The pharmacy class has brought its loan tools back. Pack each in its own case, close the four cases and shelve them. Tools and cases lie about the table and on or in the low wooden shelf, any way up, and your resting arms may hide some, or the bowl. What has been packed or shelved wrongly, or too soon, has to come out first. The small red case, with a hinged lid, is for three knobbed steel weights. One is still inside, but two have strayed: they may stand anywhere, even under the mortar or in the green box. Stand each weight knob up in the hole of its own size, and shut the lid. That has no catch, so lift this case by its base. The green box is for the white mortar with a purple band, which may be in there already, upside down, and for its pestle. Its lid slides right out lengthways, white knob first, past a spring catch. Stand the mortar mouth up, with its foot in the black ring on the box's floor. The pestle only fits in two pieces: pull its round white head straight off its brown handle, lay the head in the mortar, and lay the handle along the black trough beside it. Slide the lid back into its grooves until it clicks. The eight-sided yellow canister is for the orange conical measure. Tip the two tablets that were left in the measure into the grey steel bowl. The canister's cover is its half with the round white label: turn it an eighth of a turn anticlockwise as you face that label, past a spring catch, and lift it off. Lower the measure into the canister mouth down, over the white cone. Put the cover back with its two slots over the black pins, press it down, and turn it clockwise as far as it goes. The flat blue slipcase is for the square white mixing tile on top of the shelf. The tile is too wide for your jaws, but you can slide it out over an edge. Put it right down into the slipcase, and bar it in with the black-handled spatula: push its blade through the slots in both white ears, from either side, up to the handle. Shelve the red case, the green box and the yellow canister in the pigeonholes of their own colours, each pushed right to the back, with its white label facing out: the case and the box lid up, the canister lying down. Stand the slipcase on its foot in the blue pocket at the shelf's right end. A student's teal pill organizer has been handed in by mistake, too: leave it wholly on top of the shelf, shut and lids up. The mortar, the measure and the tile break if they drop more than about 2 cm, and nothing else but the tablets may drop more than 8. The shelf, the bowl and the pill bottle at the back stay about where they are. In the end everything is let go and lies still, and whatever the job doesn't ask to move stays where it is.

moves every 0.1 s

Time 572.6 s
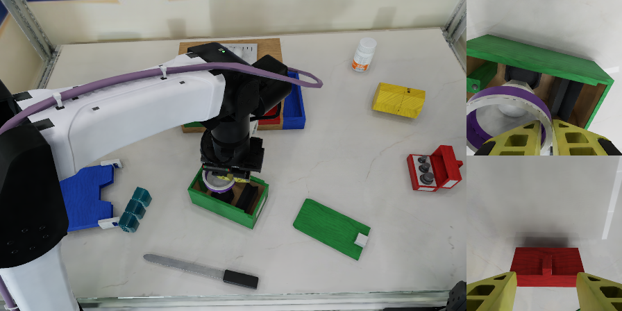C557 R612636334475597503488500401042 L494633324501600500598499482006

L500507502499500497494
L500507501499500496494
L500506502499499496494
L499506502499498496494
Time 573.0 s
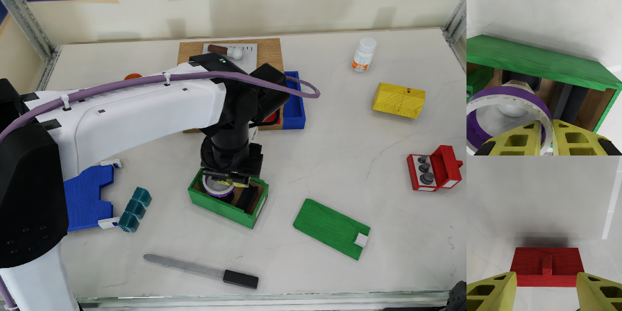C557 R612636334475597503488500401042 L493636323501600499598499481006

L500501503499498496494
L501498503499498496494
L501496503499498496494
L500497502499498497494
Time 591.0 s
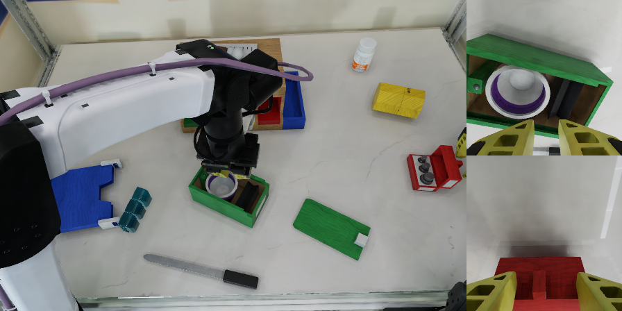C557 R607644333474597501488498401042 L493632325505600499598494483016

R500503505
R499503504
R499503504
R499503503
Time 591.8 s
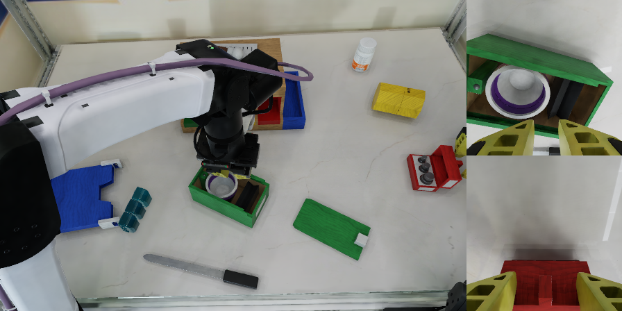C557 R607645334475597503488500401042 L493632325505600499598494483016

hold
hold
R499499500500500501460
R499499500500500501460
R499499500500500501480
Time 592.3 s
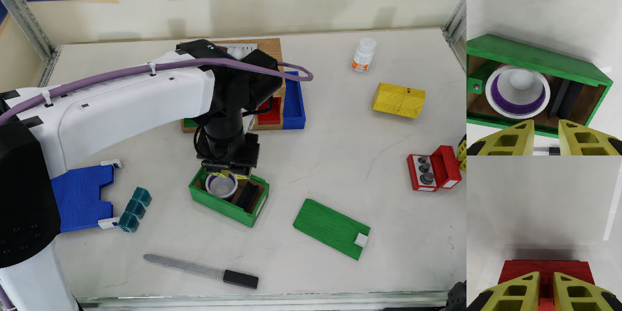C557 R607645334475597503488500401008 L493632325505600499598494483016

R499499500500500501493
R499500500500500501493
R499499500500500501493
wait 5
R502495499499502492493
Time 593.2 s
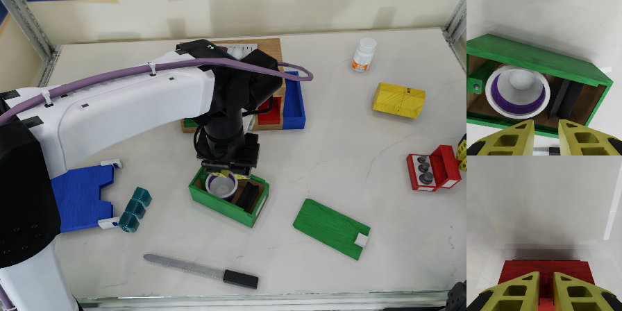C557 R606645334475597503488500401009 L493632325505600499598494483016

R504490498498503483493
R502487499498503476493
R502486499498503472493
R503490500498504471493
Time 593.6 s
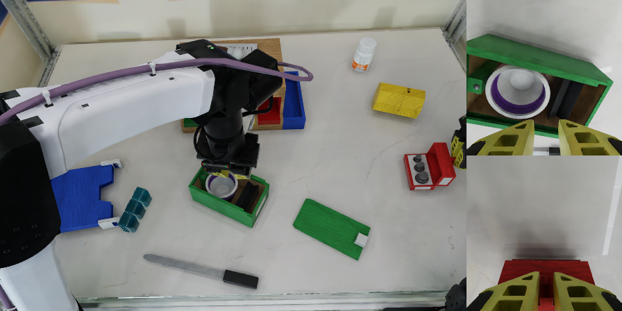C557 R602642335491600501489500401009 L493632325505600499598494483016

R505494500498505470493
R505497499498505470493
R505497499498505469493
R507495500499505468493
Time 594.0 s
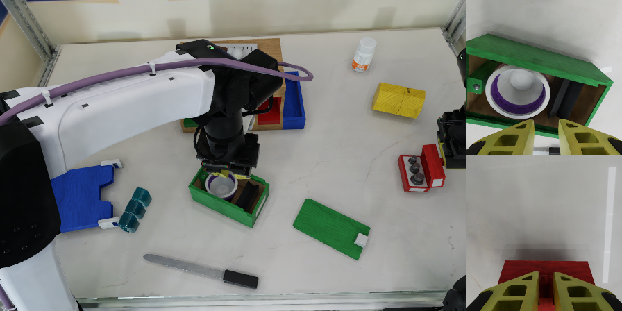C557 R598642335514599496490497401009 L493632325505600499598494483016

R508493501500505467492
R509494500500505466492
R510495499500505466492
R511498497498504467492
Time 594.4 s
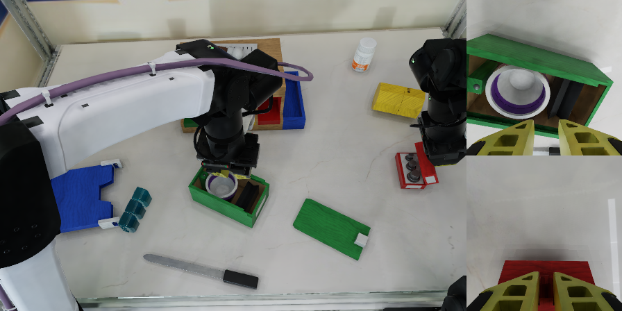C557 R595640336538592497489501401009 L493632325505600499598494483016

R512500496497504469492
R512499496497503473492
R513498496497503477492
R513500496496502481492
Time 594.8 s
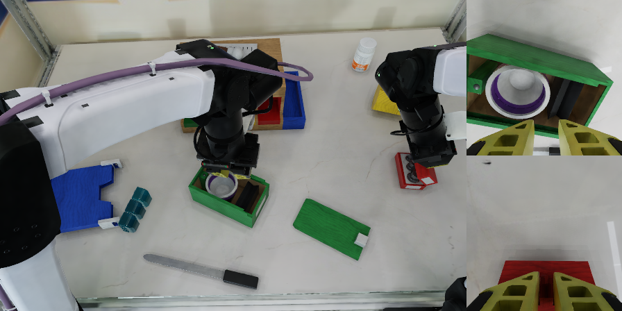C557 R593640336553585496489502401009 L493632325505600499598494483016

R513501496496501483492
R514501496496501485492
R514501496496501487492
R514501497496501489514
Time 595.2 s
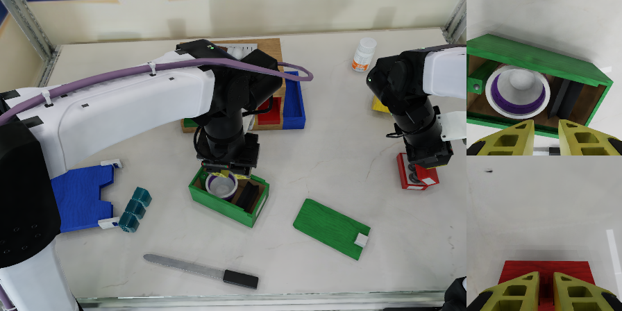C557 R594640336559581495488502401009 L493632325505600499598494483016

R513501497497501490508
R512501497497500491506
R510497498498500492500
R508495498499499494500
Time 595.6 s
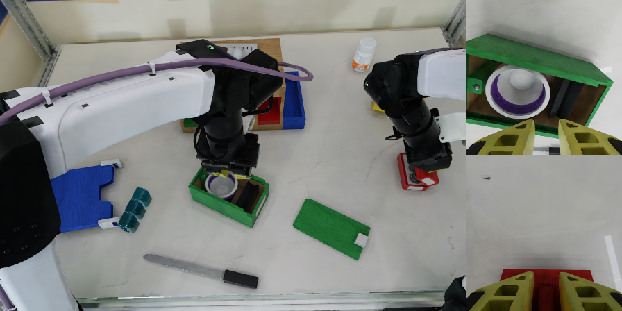C557 R595641336562578493488501401017 L493632325505600499598494483016

R506496498498499496500
R503498498
R494502499499500501500
R487506501500501503500
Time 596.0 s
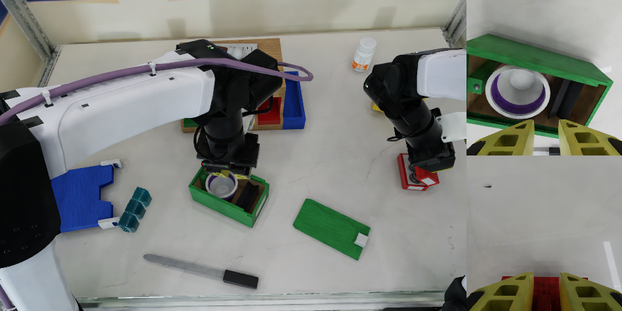C557 R596641335565575492488500401017 L493632325505600499598494483016

R487507501501502504500
R484507503501501504500
R483507504501501504500
R483507504501501505500
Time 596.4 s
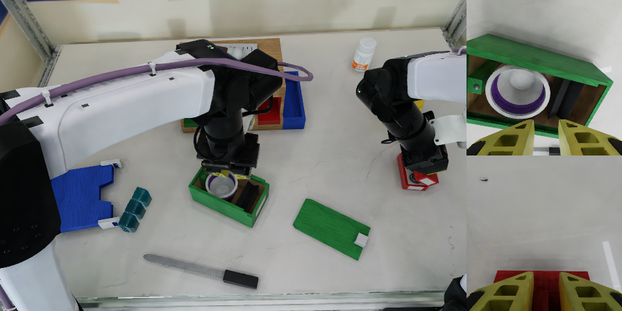C557 R594642335566575491487499401017 L493632325505600499598494483016

R485508504501501504500
R486508503501501504500
R487508503501500504500
R488510503501500503500
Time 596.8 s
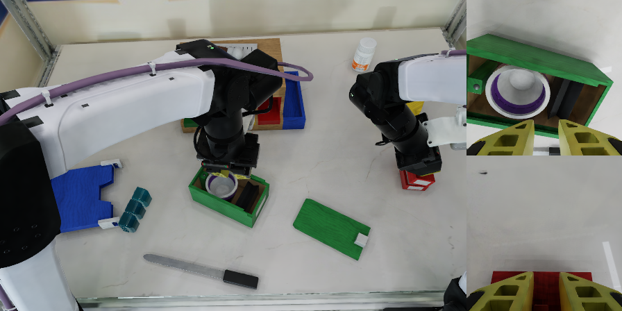C557 R593644335567574491488500401017 L493632325505600499598494483016

R490511503501499502500
R491511503
R493510502500500503500
R494510502501501504500
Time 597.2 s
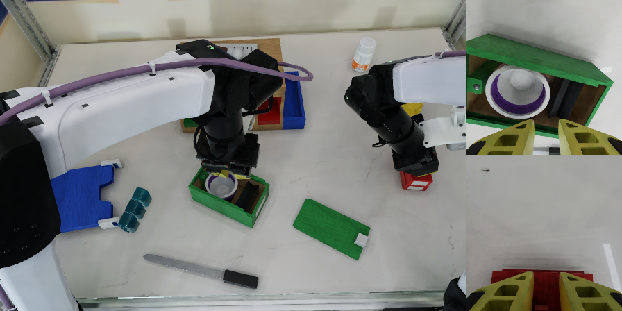C557 R592644335568573492489500401017 L493632325505600499598494483016

R494510502501501504500
R494510502501501504500
R494510502501501504500
R494510502501501504500
R494510502501501504500
R491499501501501505500
R488488500501502506500
R486476500501502506500
R485465499500501505500
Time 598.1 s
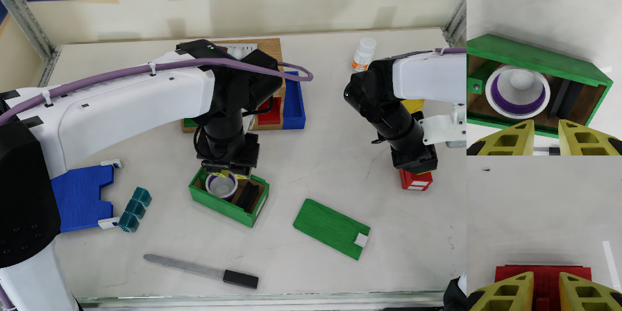C557 R590642336567574491488500401017 L493632325505600499598494483016

R487461500500500503500
R489460499
R492469497
R494477495502501503500
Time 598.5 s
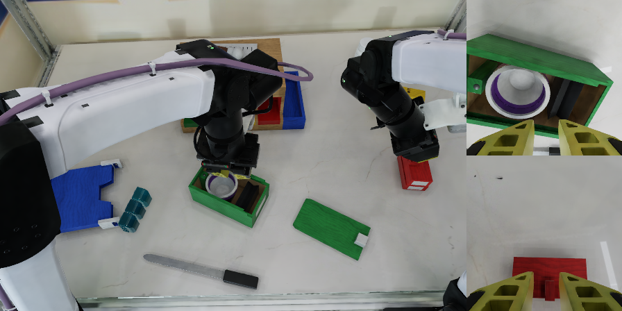C557 R588635338567574491489498401017 L493632325505600499598494483016

R495484494502501503500
R494486496502501503500
R494487497503501503500
R494488497503501503500
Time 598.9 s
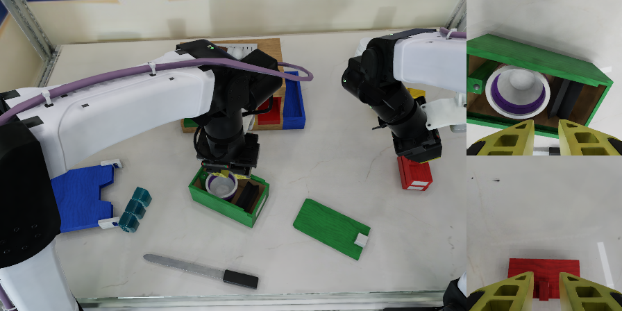C557 R588633336567574490489497401017 L493632325505600499598494483016

R494489499504501503500
R496492501503501502500
R497497501
hold
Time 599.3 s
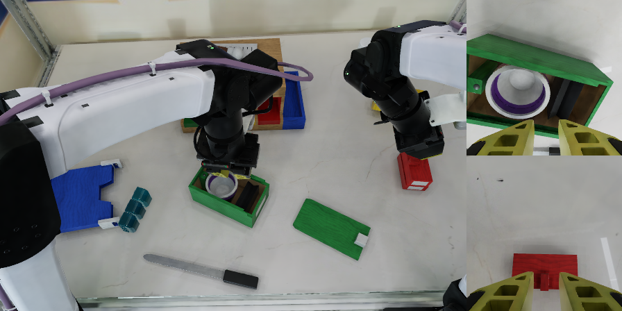C557 R587630336565576493489500401017 L493632325505600499598494483016

R499502500
hold
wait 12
R503507498496494504500
R506512496492489508500
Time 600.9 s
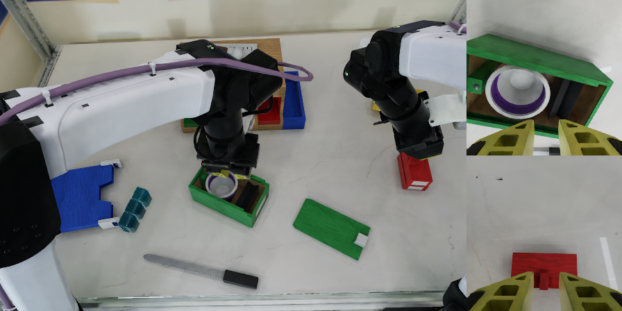C557 R587631336564576492490498401017 L493632325505600499598495483016

R505513494489483512500
R503509494490479515500
R499501497494477517540
R496498499497475517540
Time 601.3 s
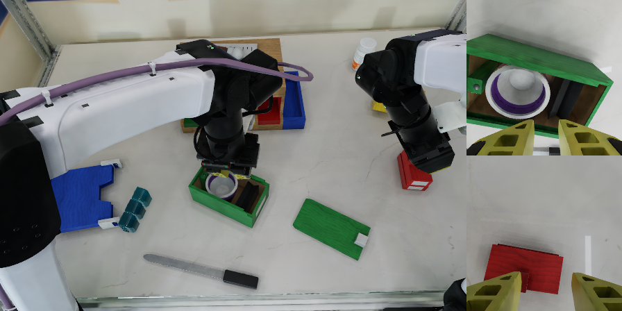C557 R588634333556582492507485401045 L493632325505600499598495483016

R494498500498474517540
R494499500499473516533
R495501501500472515523
R495501502501471514507
